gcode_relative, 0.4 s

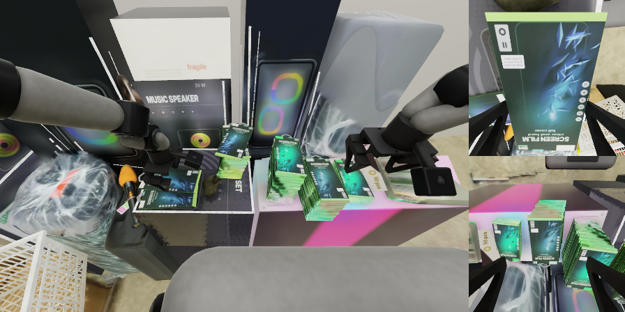R 320 -235 220, 10 0 -99, 0 100 0, 89. L 401 257 84, 2 2 -100, -100 8 -2, 85. Base. Camera 65 60 520, 70 0 -72, 0 -100 0

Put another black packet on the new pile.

T2 G91 G1 X-16.9 Y18.6 Z-52.6 A-1.0 B0.1 C7.2 S74.6
